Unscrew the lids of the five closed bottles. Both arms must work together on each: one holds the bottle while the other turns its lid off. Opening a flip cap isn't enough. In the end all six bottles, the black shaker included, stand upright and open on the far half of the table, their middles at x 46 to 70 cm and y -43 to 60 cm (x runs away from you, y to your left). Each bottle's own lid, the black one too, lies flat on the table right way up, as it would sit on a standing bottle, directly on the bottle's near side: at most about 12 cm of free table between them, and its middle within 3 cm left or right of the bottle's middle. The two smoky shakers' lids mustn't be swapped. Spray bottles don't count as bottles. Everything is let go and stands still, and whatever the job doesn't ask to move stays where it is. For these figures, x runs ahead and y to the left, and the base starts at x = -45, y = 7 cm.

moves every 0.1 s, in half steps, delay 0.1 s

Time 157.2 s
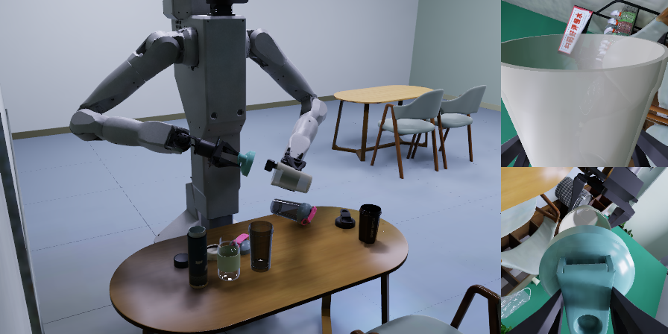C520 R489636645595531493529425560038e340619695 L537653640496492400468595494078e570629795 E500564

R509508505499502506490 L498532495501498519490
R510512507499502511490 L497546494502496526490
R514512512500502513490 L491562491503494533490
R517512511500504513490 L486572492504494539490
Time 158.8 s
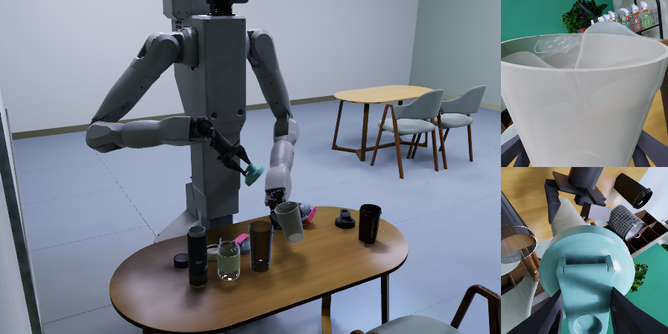C520 R497647651573566485562444555038e356630693 L536696632521498402406526479078e534648783 E500564

R519508510500500513490e530508469 L492560489494490533490
R516508504499500515490 L489558492494492528490
R514508499499502515490 L486548492496496520490
R520508509501502514490 L493538492496498512490
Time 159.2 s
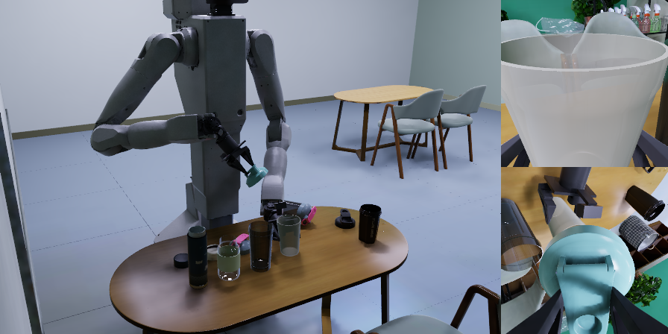C520 R499649654565574484568451554038e361632689 L535709632527501404404504473078e525650777 E500564

R519514515503500515490e538512475 L497524494
R520512509501500514490e535506469 L500518496
R518508500500502513490 L499514497
R515508497499502515490 L499510497
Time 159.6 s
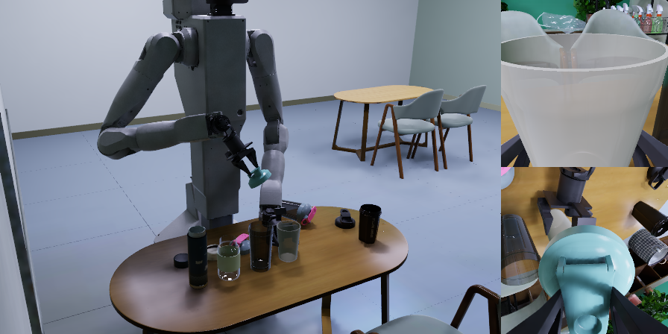C520 R502652657557581487574457552038e369634685 L535713631528501404404501472078e522651773 E500564

R520510509501500514490 L496504498
R520512513504500514490 L495502497e487506500
R519510508501500514490e538506475 L495502497500500500514e487506502
R519512508501500514490e538502471 L491504500502500501512
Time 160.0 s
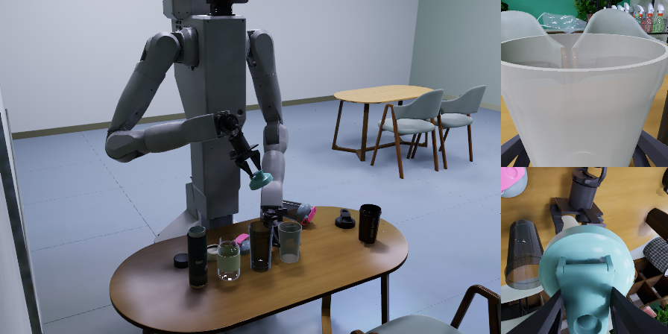C520 R505655659547587487579465550038e377637683 L536714631528500404404501472078e522651772 E500564

R518508505501500514490 L488506501502502501511
R516508500501502514490 L500504500
R519510508503500515490 L500502509
R520512513503500515490e541498470 L495500518
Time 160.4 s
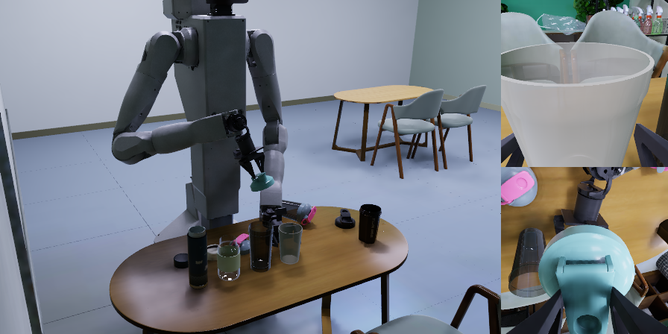C520 R507657660537592489583473549038e384637679 L535713630528500404404500472088e521651773 E500564

R520512509502500513490e538492463 L487492541
R518506500502500513490 L488488561
R512508495501502514490 L486488577504500502500
R516510504502500513490e534486461 L488492582507500504500
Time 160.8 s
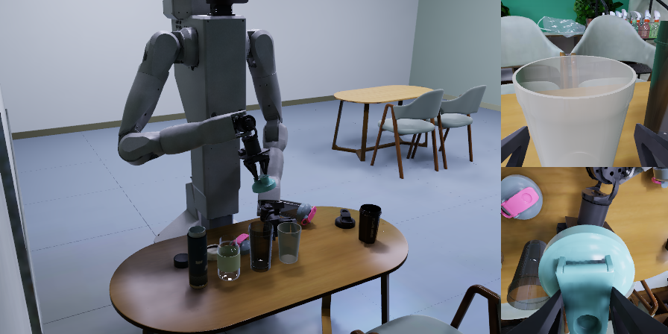C520 R509660662526596491586481548038e391636674 L532708637528500404404499472088e522651781 E500564

R517508511502498508490e524478454 L492496566507500504500
R513502498500498509490 L499496565511498508500e499494574
R510502485499502511490 L507496572516496513500e499488583
R508508498501500512490e524478459 L504488561511496513500
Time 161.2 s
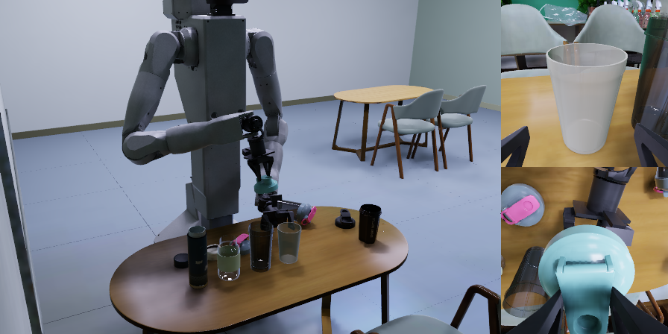C520 R512661664520598494587486548038e396633668 L531707650529507405404497471088e523649797 E500564

R513510509503498511490e525470450 L502500569517496516500
R513506500502498510490 L507504576522494518500
R513498484498502508490 L507494567518496517500
R509506496502502510490e525470457 L511498569519496515500
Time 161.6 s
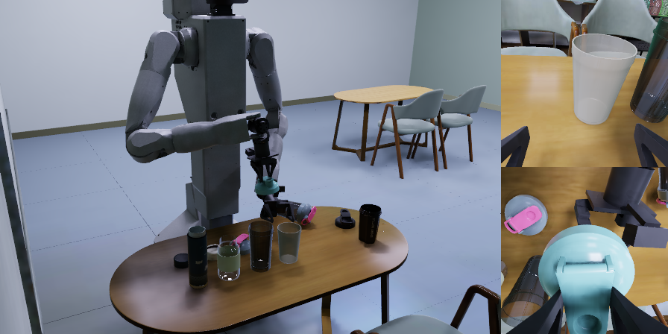C520 R514663665512599497587491548038e401629662 L532705663530522407406489467088e525645811 E500564

R512510511503500511490e530462448 L512500575522494518500
R513504500502498510490e530460448 L511494565518494517500
R515504481498500508490 L506498569519494515500
R513518489499500506490 L507500576523492517500
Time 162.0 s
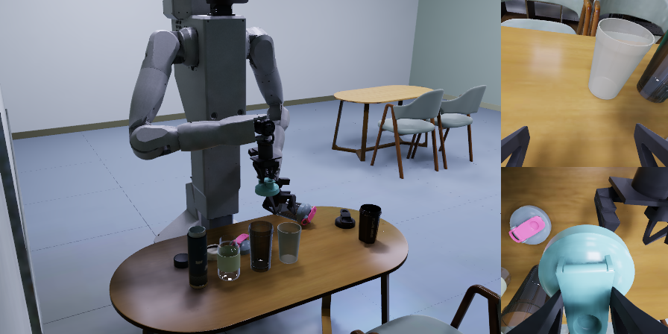C520 R515665667505600500588496547038e406624656 L535703675531537412410482461088e527640823 E500564

R509528505502500508490e520474470 L504496568519494515500
R503550511503498506490e515472467 L506496569519494515500
R506558494e513478475 L510498575522490518500e490472556
R508546477495502502490 L511492565518492514500e488476548
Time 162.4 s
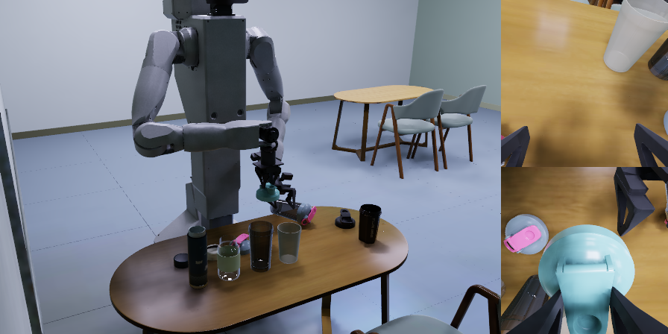C520 R516673670501600503588497548038e409622652 L536702688530553421415478453088e528635832 E500564

R499558488 L500498564518492514500
R499572502 L496502563519492515500
R498580508e507506504 L505496564518492514500
R496560507e509500496 L506496544511496508500
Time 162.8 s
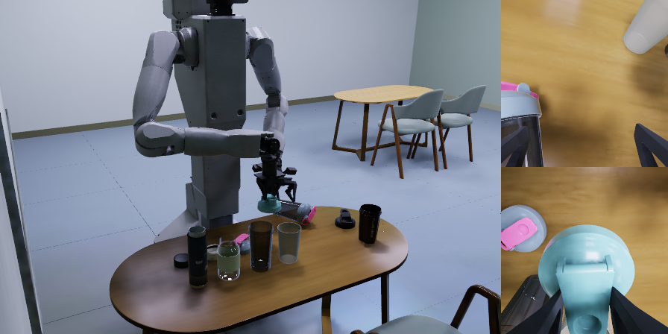C520 R517685667501600501589499546038e410621652 L538701700529566430421475444088e526629841 E500564

R497552496 L505500546513494509500
R508554484 L505498555518492512500
R505570496 L507494563518490512500
R498556504 L499498545511494508500
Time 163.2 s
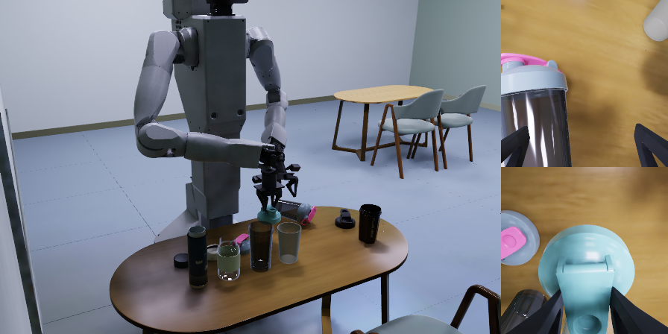C520 R517696666502600500589498546038e411622653 L540700710527575439426476437088e526625846 E500564

R494562511 L500500547513494509500
R500568504 L506498557518492512500
R503568504 L511490556517490511500
R495566504 L502496551515492510500
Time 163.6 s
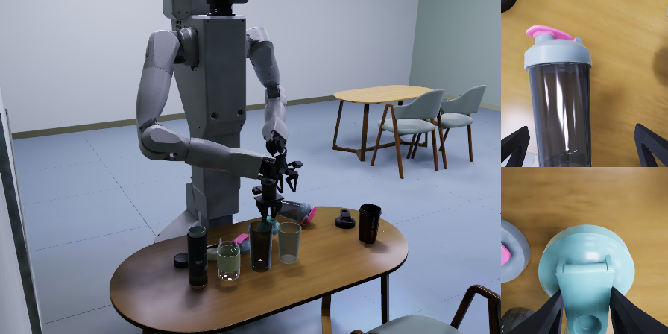C520 R517708666501600501589499546038e412625657 L541698720525582449432477430088e525621851 E500564

R496562507 L499500545514494508500
R500546504 L498500529509496505500
R500532504 L501500512e484500505
R501520503 L501502503
